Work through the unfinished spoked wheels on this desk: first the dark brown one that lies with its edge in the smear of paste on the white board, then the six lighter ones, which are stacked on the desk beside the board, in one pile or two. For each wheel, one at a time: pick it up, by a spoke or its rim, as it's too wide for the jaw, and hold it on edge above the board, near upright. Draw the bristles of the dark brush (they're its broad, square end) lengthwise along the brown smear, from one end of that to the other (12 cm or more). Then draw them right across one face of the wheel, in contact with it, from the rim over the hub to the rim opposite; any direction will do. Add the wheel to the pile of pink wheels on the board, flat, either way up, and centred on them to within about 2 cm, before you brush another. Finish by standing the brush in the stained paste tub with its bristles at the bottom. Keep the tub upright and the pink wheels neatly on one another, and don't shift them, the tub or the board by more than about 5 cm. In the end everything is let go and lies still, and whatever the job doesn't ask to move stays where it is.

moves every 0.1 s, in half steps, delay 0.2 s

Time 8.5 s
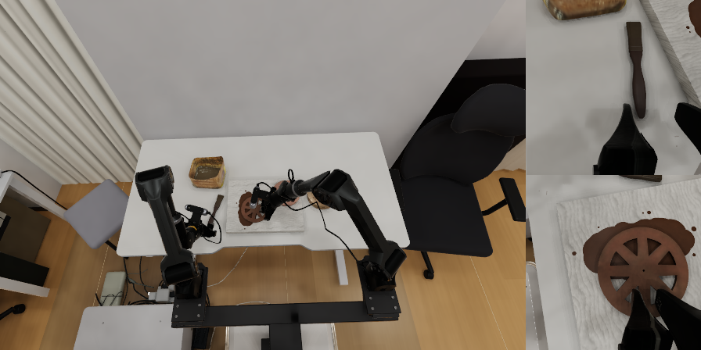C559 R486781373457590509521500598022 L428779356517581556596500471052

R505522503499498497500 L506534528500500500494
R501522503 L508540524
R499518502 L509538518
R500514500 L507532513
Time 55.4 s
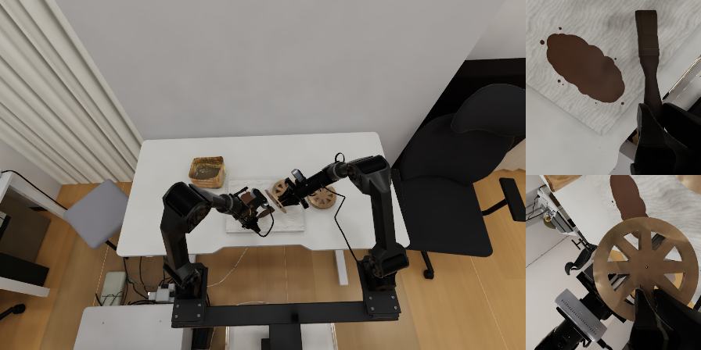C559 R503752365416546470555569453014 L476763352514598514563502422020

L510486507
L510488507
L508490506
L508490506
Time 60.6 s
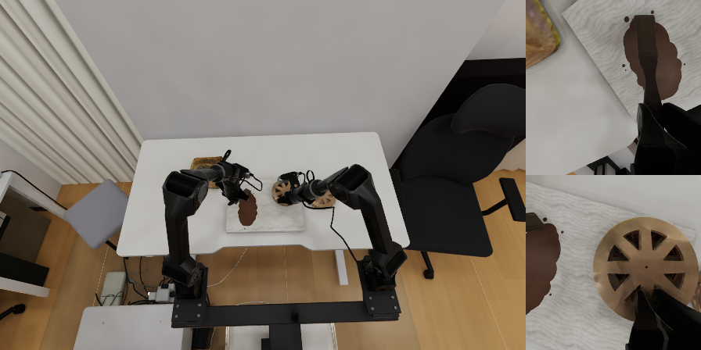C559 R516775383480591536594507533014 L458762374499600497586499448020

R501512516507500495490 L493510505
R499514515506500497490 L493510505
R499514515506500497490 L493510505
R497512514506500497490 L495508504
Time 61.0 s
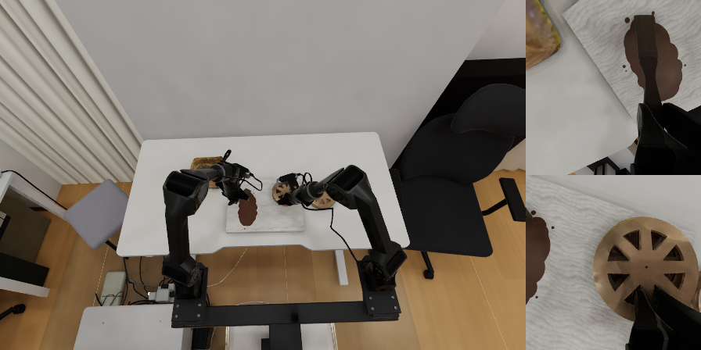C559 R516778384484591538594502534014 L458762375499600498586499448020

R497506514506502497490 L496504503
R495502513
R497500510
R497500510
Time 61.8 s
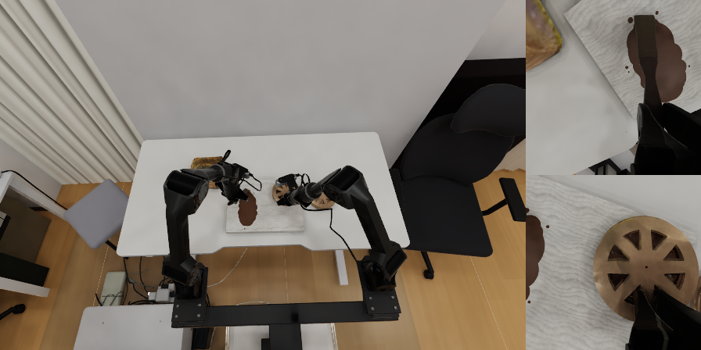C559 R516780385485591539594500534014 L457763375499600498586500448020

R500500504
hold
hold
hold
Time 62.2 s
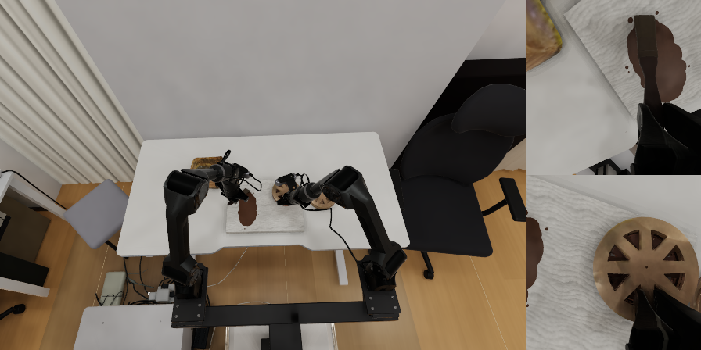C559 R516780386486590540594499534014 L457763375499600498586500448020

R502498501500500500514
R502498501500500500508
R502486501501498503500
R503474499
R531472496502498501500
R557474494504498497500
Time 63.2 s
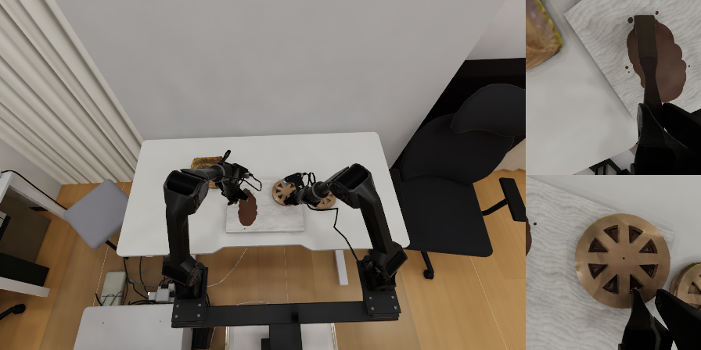C559 R527777385487590542594497534022 L457763375499600498586500448020

R586494495500504500500
R583494496499506502500
R579498496497508505500
R570500496497508505500
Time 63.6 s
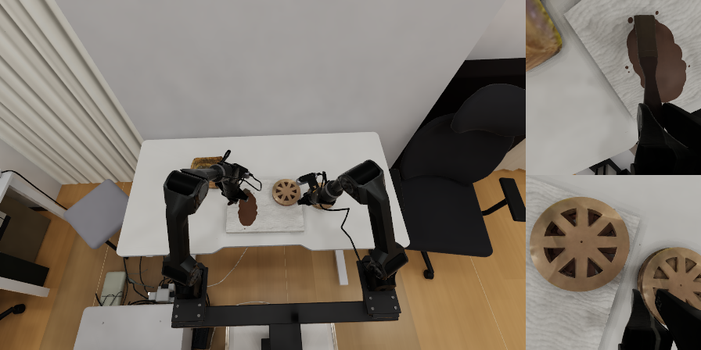C559 R539777384489590541595496532022 L457763375499600498586500448020

R560500493499508506500
R548498494499506506500
R530496495
R517504498
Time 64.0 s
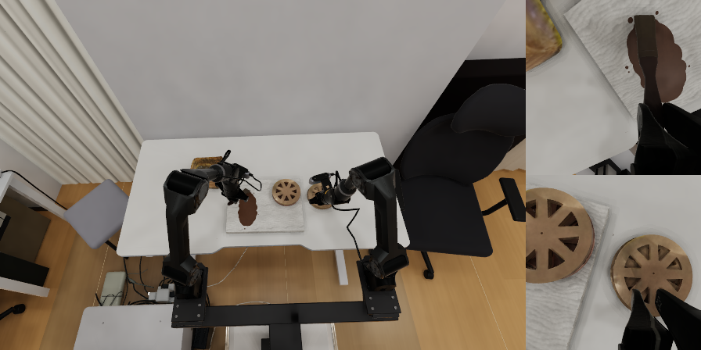C559 R551777384489591541596500527022 L457763375499600498586500448020

R510512498500502500500
R509518496
R510522494
R509520496
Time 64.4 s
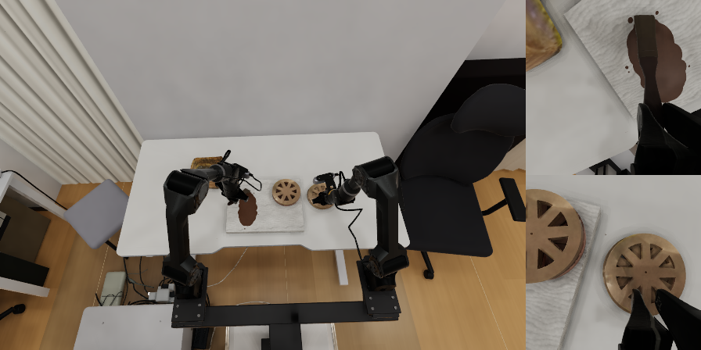C559 R553778384488590541597501526022 L457763375499600498586500448020

R510518498
R509518500
R506514501
R504508500
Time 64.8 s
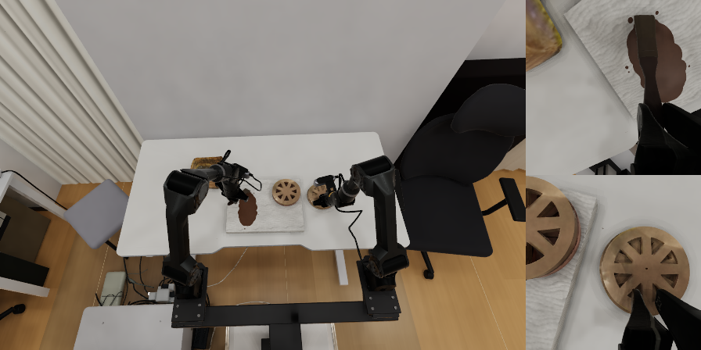C559 R554782384489591541597500525022 L457763375499600498586500448020

hold
hold
hold
R506508501497502501500
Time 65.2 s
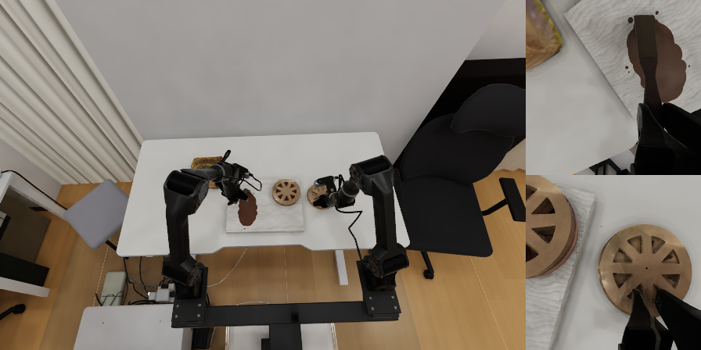C559 R554783384489590541597500525022 L457763375499600498586500448020

R510512503497504501500
R508512502
R507514499
R503516499
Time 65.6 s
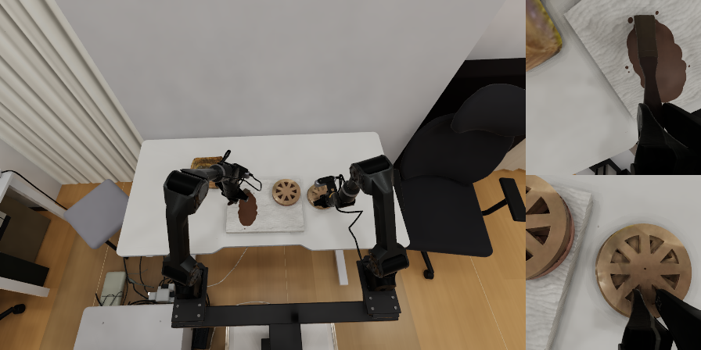C559 R555784384489591540597501524022 L457763375499600498586500448020

R502518501
R502516501
R502510501
R502504501
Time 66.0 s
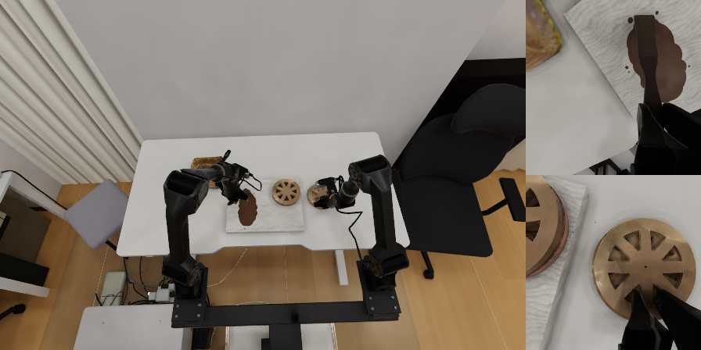C559 R556787384489591540597501524022 L457763375499600498586500448020

hold
hold
hold
R500500500501500498478
R500500500501500498478
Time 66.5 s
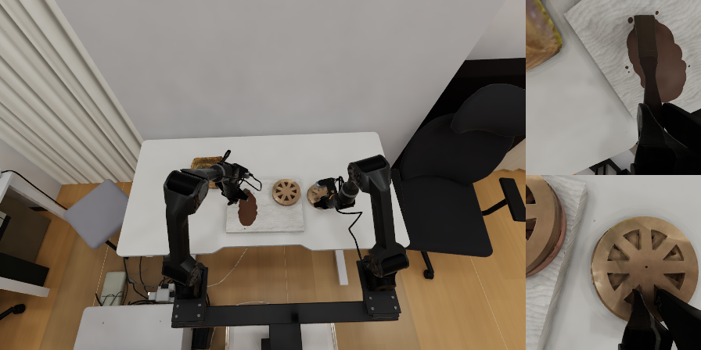C559 R556788384489591540597501524022 L457763375499600498586500448020

R500500500500502500487
R498500499500500500487
R498500499500500500487
R496484498
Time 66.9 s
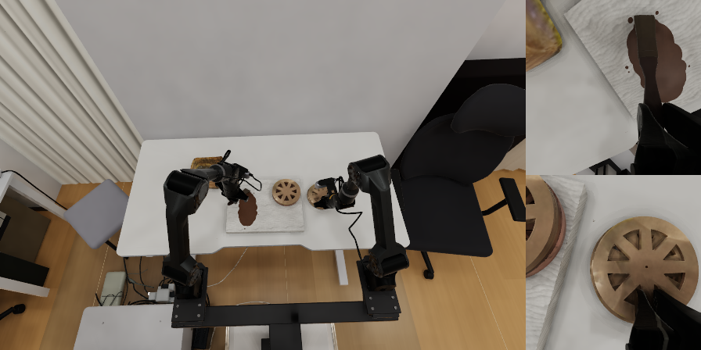C559 R556788384490591540597501523014 L457763375499600498586500448020

R496468498
R480448492495502502490
R463436481489504503490
R453436473487504504490
R449436469482506509490
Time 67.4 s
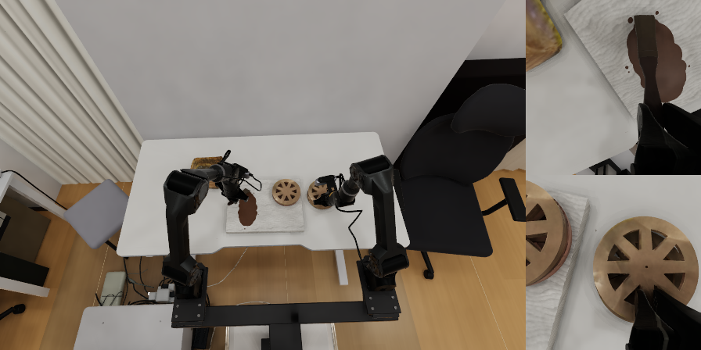C559 R553781385489591540598502522014 L457763375499600498586500448020

R447438468479508514490
R441436469477510517490
R458454480483508511490
R457456480480508517490
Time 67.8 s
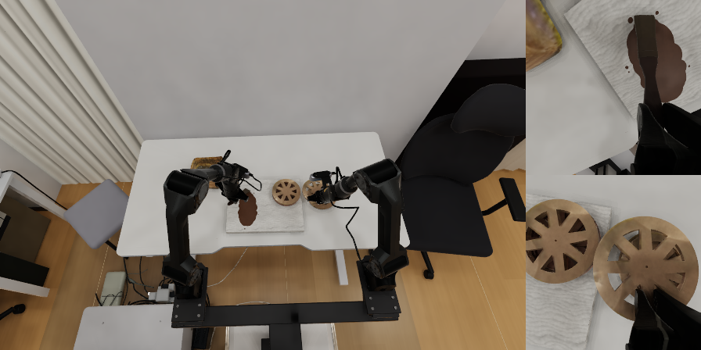C559 R546772381486593534598508517014 L457763375499600498586500448020

R448452475475508523490
R453458478477508522490
R445458476475508526490
R441456474472506528490
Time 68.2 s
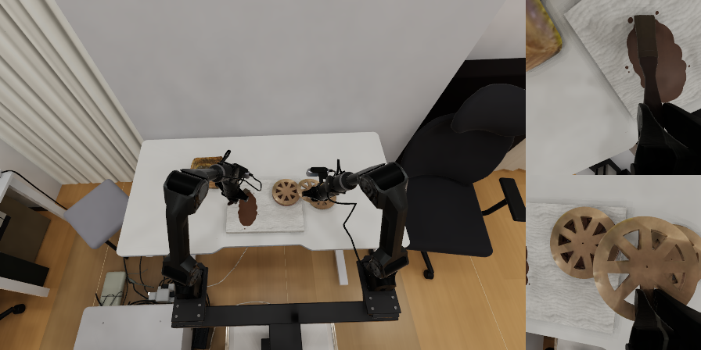C559 R539765379479595524598519509014 L457763375499600498586500448020

R436456471466506534490
R436456471464508535490
R440462473463506537490
R443466475463506537490
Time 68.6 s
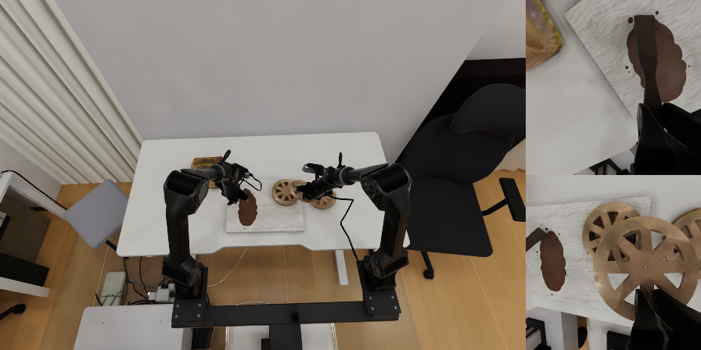C559 R529759376466593512594534500014 L457763375499600498586500448020

R447474472463504537490
R448478470461504536490
R449480473462504539490
R449480473462504539490
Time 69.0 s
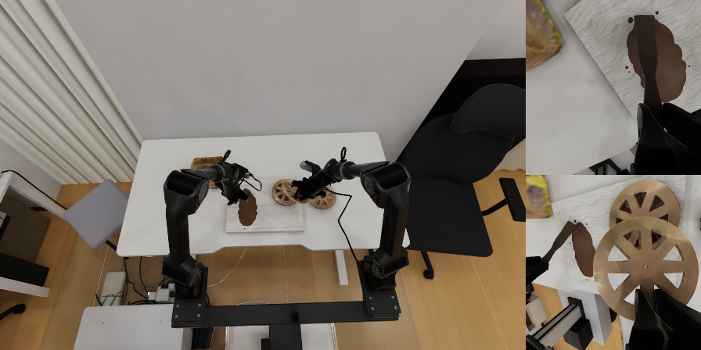C559 R519755372447585495584552485014 L457763375499600498586500448020

R449482476462502539490 L501510498
R449482476462502539490 L500520496
R451484477463502541490 L498530495
R451484477463502541490 L496538491
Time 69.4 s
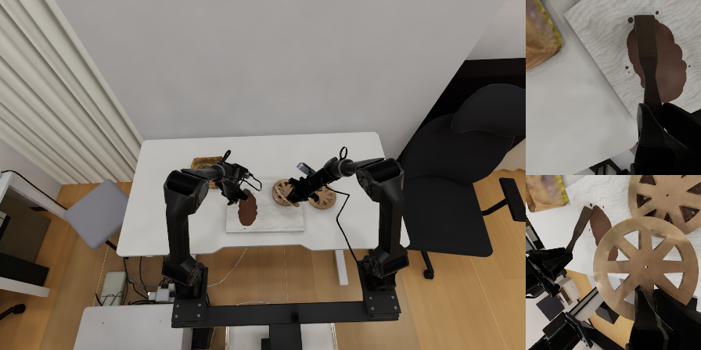C559 R513754369433573483574561472014 L457764375499600498586500448020

R457484480467502537490 L496528464
R462482482471502534490 L495516441
R475482487483500525490 L496508421
R486482493492498516490 L498502409
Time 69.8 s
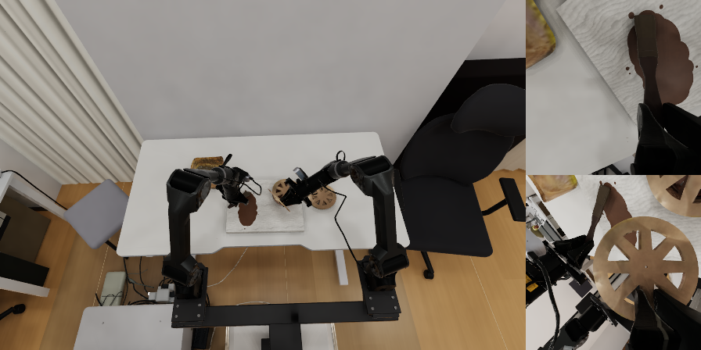C559 R506754367421555473561567457014 L457769373499600499585500448020

R494482495496498512490 L498500422
R496482495498498508490 L498500422497498501490
R497484494498498508490 L498498418
R498484495496496507490 L498498427
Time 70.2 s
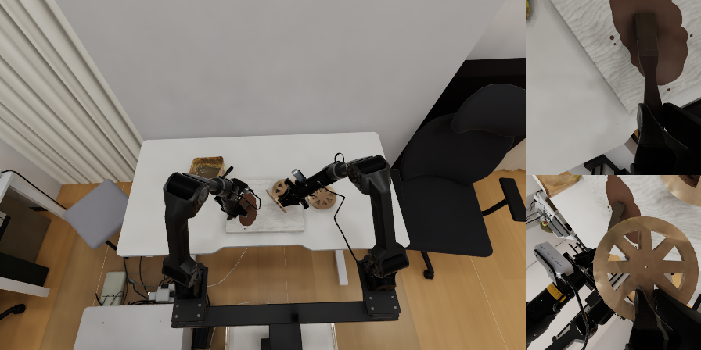C559 R503754366418549471557568453014 L457769359499600498585500448020

R498488495497498505490 L499498425
R499492497 L499498420
L499498429
L498500427
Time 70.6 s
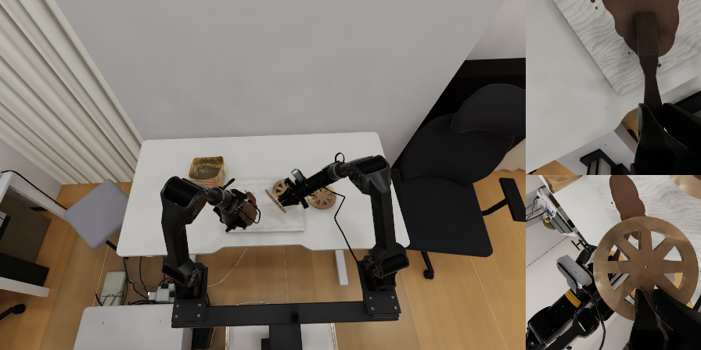C559 R503752365417546470555569453014 L456769346498600497585500448020

L498498422
L498498434
L509480466502504496490
L522462496506510492490
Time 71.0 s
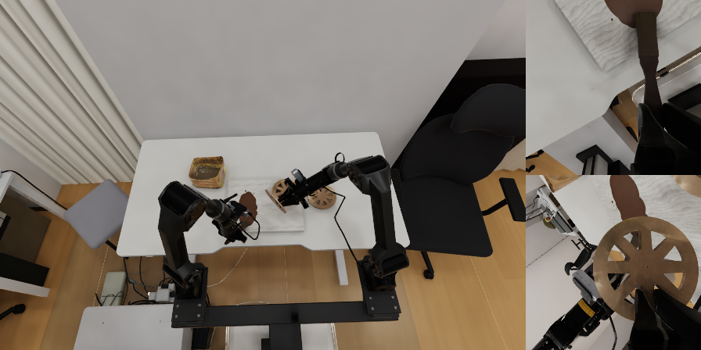C559 R503752365417546470555569453014 L456769336498600497585501447020

L541468526510520489490
L550484542513524489490
L543494538509520491490
L546500542511522492490
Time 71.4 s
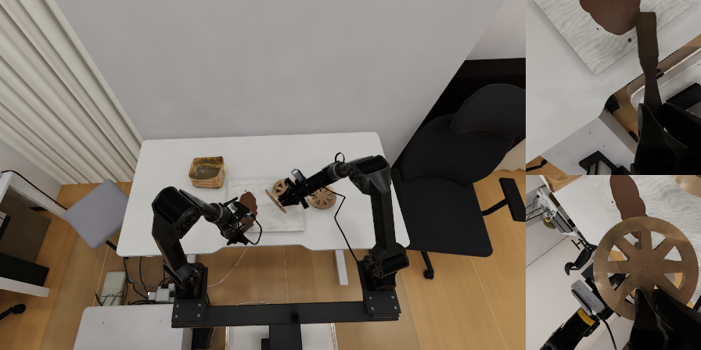C559 R503752365417546470555569453014 L461765337502600503581499441020

L548502543512524490490
L544502541512522490490
L541500537511520492490
L535500532508514493490
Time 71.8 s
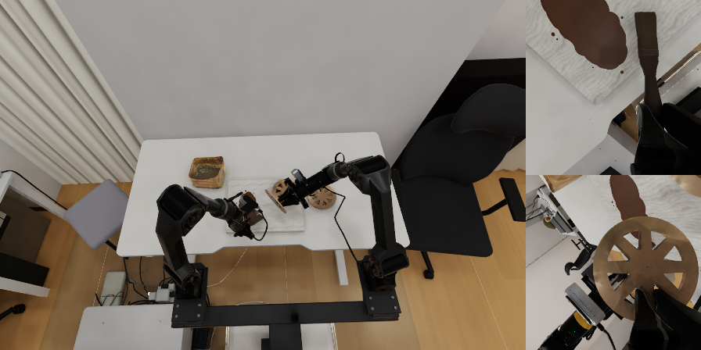C559 R503752365417546470555569453014 L468764344508599508572500431020

L531498527507510495490
L526498523507508495490
L518498514505506496490
L514496507
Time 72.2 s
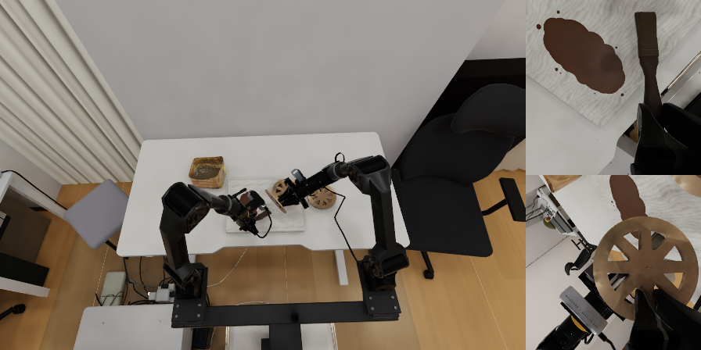C559 R503752365417546470555569453014 L473764350512599512565501424020

L512492506
L512490506
L512488504
L510488503
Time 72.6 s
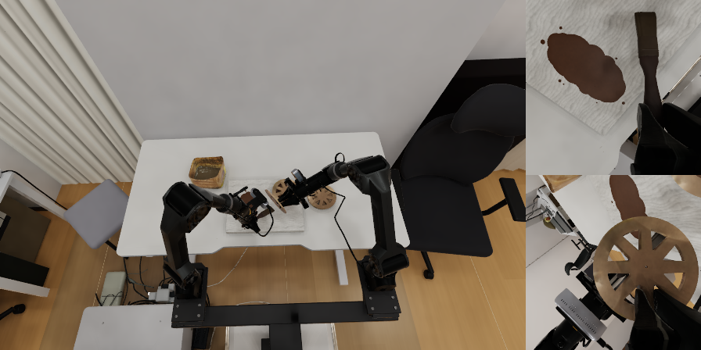C559 R503752365417546470555569453014 L476763353514598514563502422020

L509488500
L505492498
L504494497
L502494496
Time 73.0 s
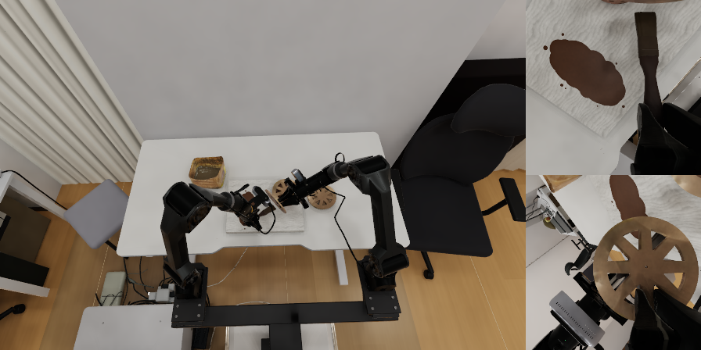C559 R503752365417546470555569453014 L477762354514598514563502422020

L502496496
L502496496
L502496496
L502496496
L501496498
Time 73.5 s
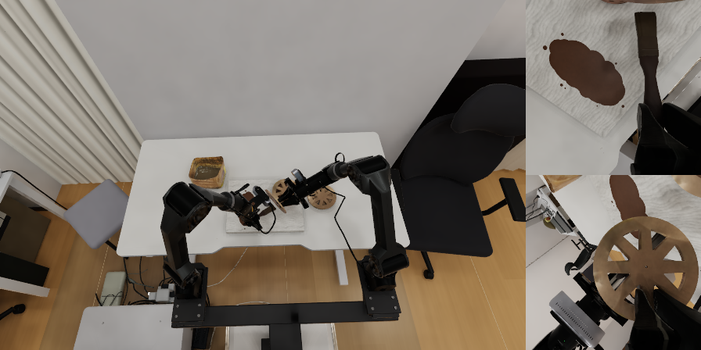C559 R503752365417546470555569453014 L477762353514598513563502422020

hold
hold
hold
hold
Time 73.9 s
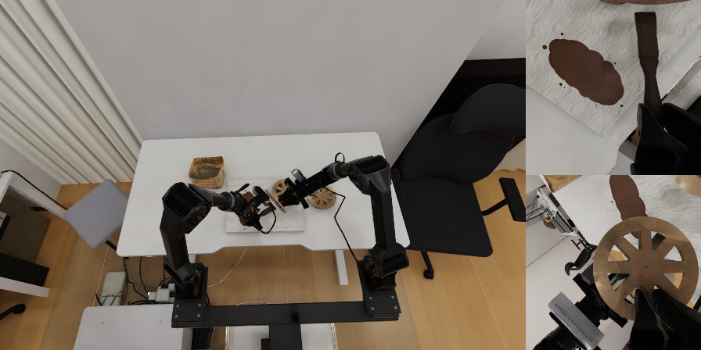C559 R503752365417546470555569453014 L477762353514598513563502423020

L504498502
L506498505
L513496509
L518494514
L511478508
L504462502
L499442497
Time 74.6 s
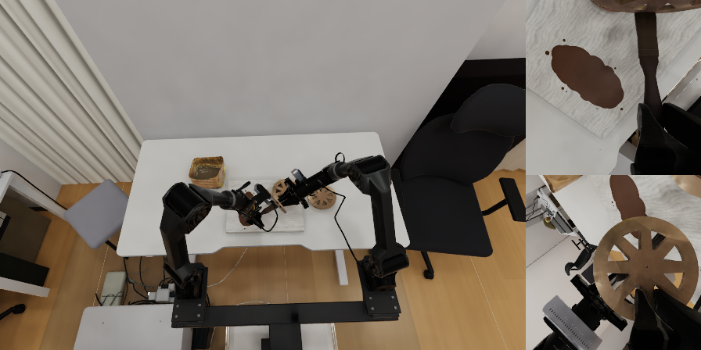C559 R503752365417546470555569453014 L479760355514598513563502423020

L497430496
L497426496
L497426496
L497424496
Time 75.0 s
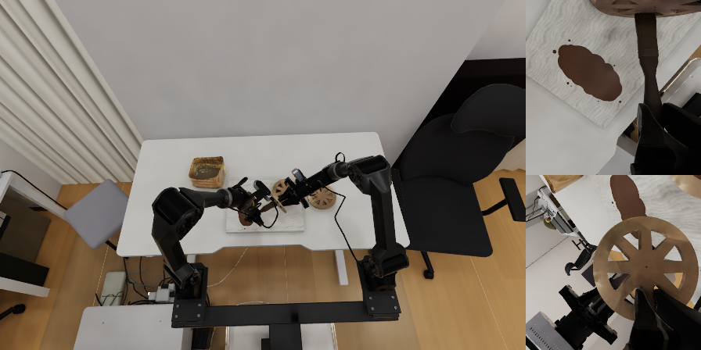C559 R503752366416546470555569453014 L478751354513598513564502423020

L497424496
L497424496
L497424494
L479436480
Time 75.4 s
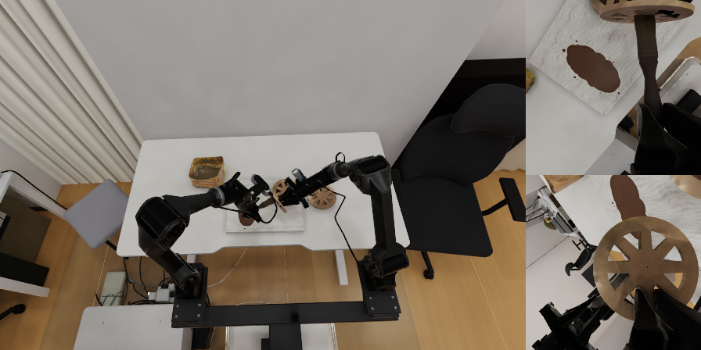C559 R503752366416546470555569453014 L477739353513598513564502423020

L460448468
R503504504506500497490 L456478468
R503508506513500493490 L455508470
R508516515525502486490 L460530490495492506490
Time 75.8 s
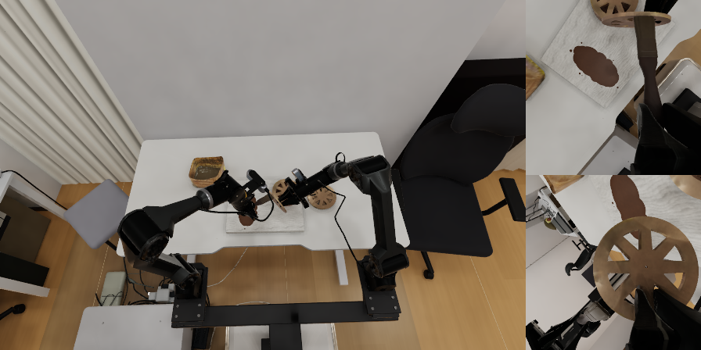C559 R503752366416546470555569453014 L474728350515598515563502422020

R509522521537502481490 L464540513494486508490
R512526524544500476490 L473544535492482507490
R512526529547500475490 L479550545492482507490
R512526529546498472490 L482552552492482507490
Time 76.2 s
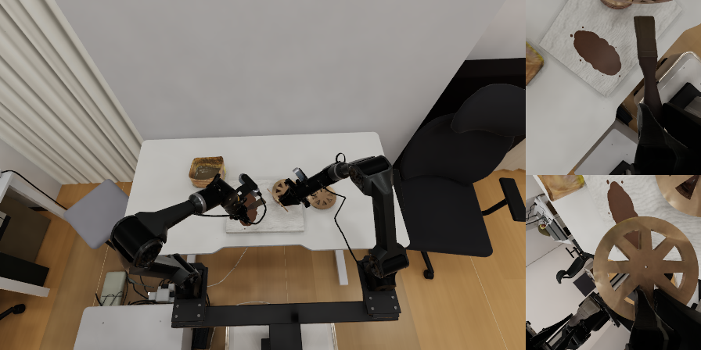C559 R505755367420556477560570461014 L467731348511599512566502425020

R513526532546496472490 L487548556495482506490
R513526532544494471490 L487548556495484506490
R515526532545494469490 L486550553495484506490
R516524531543492469490 L484552553495484506490
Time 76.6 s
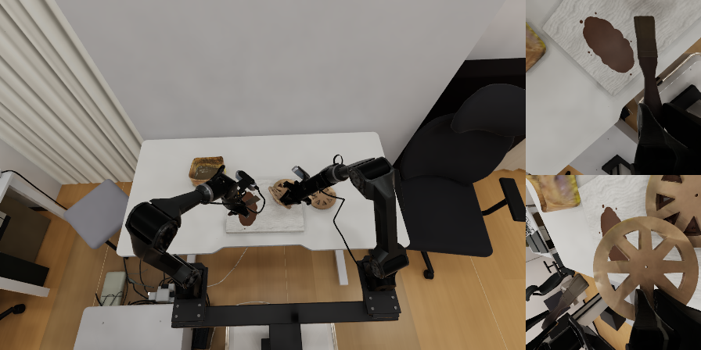C559 R507759371430571491571567479014 L464739355506600507573501432020

R517524532543492469490 L484554553495484506490
R517524532542490468490 L484554553495486504490
R518522534543488466490 L482556552495486504490
R518522534541488465490 L483556550495488504490
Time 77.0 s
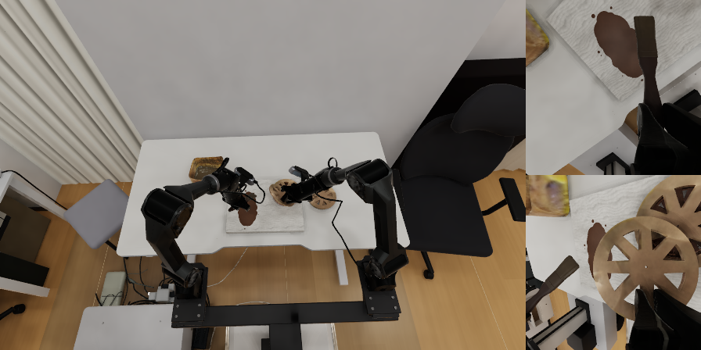C559 R509764374443582505582557497014 L462747362502600503578500438020

R518520534539486464490 L481556549495488504490
R518520534537486463490 L483554545498490504490
R519522533537486463490 L485550542498490504490
R518524534536484460490 L487542534499492502490
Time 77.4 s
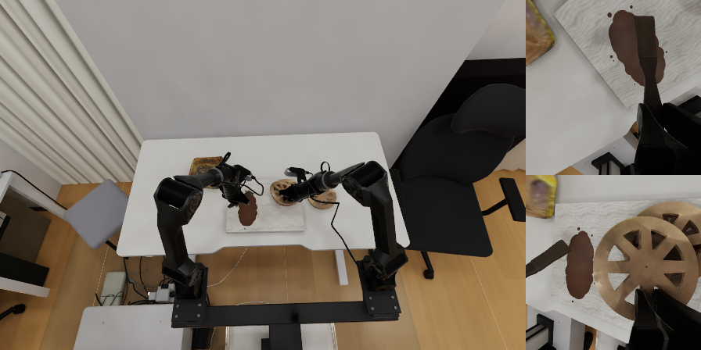C559 R512768379459589520591538515014 L459756370500600499583500444020

R517524536536484460490 L488536528499494502490
R516524538534486461490 L489528521
R515522535529488466490 L492522516
R510514528520490474490 L494516512
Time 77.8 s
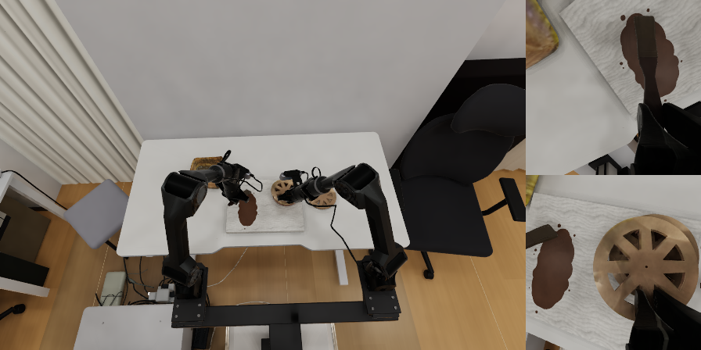C559 R514772381473591530594518528014 L458761373499600497585499447020

R507512522513496484490 L494510511
R502512517507498490490 L494508508
R502514514506500492490 L495508506
R502514514505500494490 L495508506
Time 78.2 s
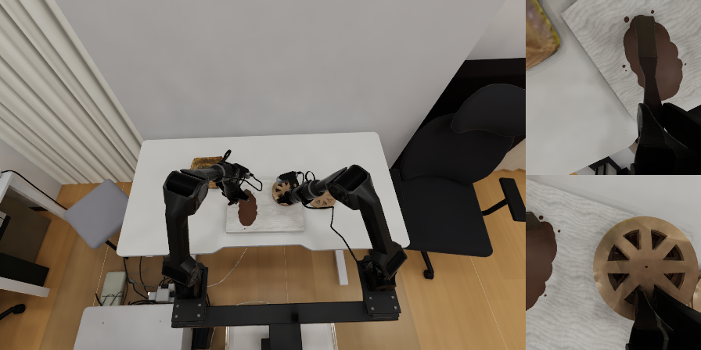C559 R516776384483591537594504534014 L458762375499600497585499448020

R502514514505500494490 L495508506
R502512514505500494490 L495506504
R502506514505500496490 L496504503
R500502513505500496490
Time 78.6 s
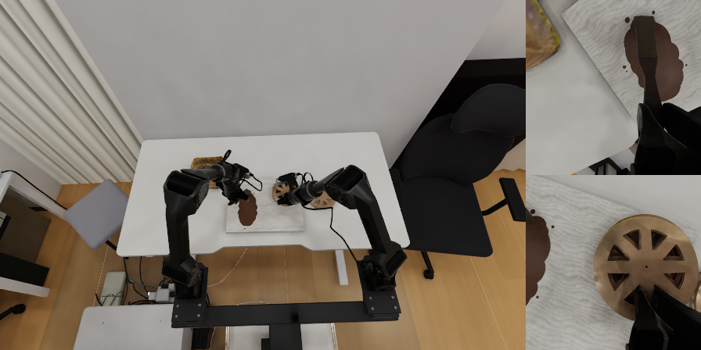C559 R516778384484592536594502534014 L458763375499600497585499448020

R501502512
R502502510
R503502508
R503502508
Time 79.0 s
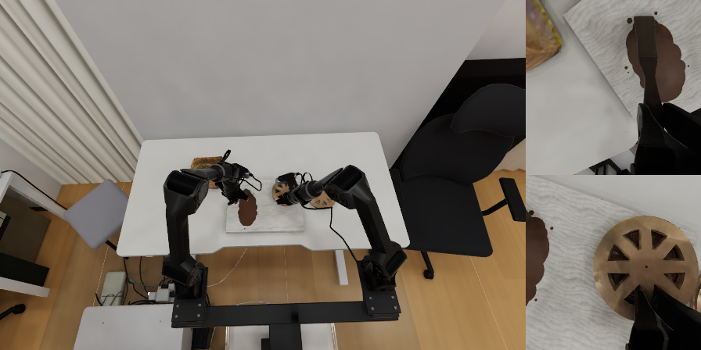C559 R516778385485592537594502534014 L457763375499600498585500448020

R503502508
R503502506
R503500504
hold
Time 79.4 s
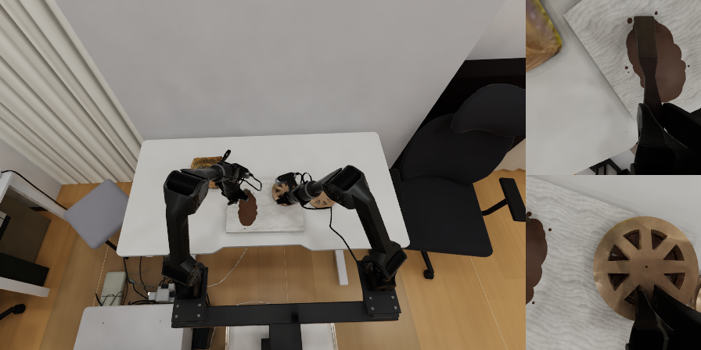C559 R516779385486591538594501534014 L457763375499600498585500448020

hold
R502500501500500500514
R502500501500500500508
R502484501502500501500
R503468499504500505500
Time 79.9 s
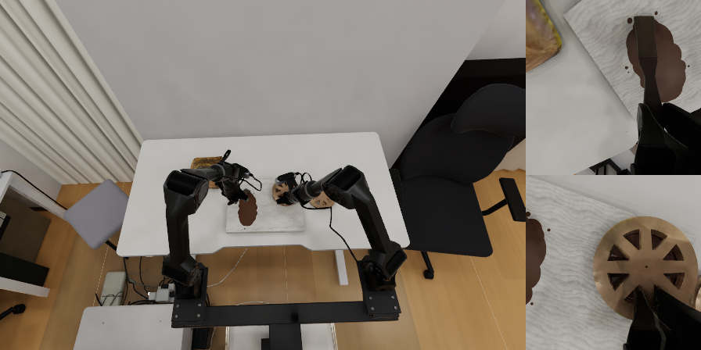C559 R516779386486591538594500534020 L457763375499600498585500448020

R531472496503514504500
R560480493501528503500
R581492492501538503500
R591496494501542503500
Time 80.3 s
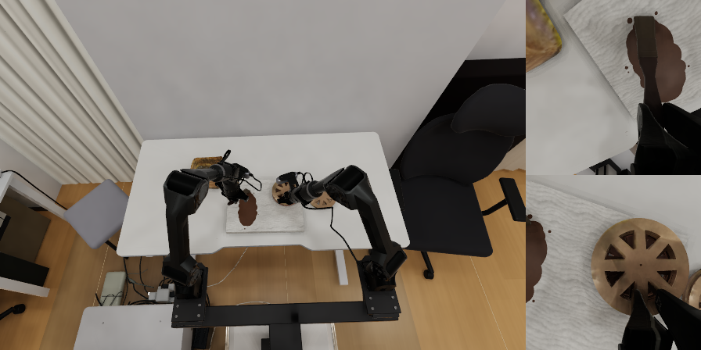C559 R520776385488591540596500529022 L457763375499600498585500448020

R572496497501534503500
R570496496503534504500
R575498494504538505500
R565498496504534505500
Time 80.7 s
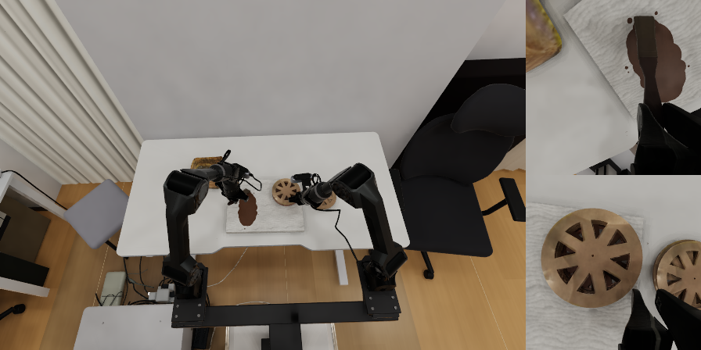C559 R533777383496591541600500509022 L457763375499600498585500448020

R563498497503532506500
R558498497503528506500
R556498496503528506500
R539496498503522504500
